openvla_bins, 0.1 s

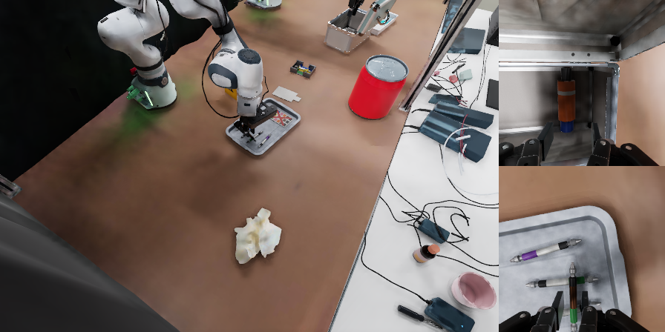R 1 -140 1097, 1 55 83, -79 51 -33, 23. L 523 -779 1364, -15 68 72, -67 46 -58, 45. Camera 868, 0 -56 -83

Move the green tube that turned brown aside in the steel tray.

128 129 130 128 128 128 70 128 128 128 128 128 128 133
